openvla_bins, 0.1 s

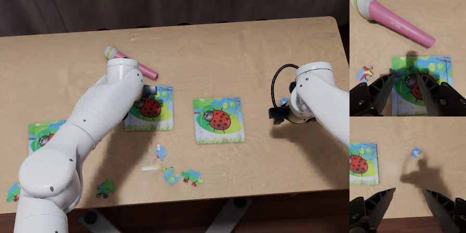R 319 15 1059, 6 31 95, 100 -7 -4, 57. L -121 -59 1177, 1 10 99, 100 0 -1, 43. Camera 1091, 0 -37 -93

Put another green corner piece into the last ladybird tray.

128 128 128 128 128 128 178 128 128 128 128 128 128 167
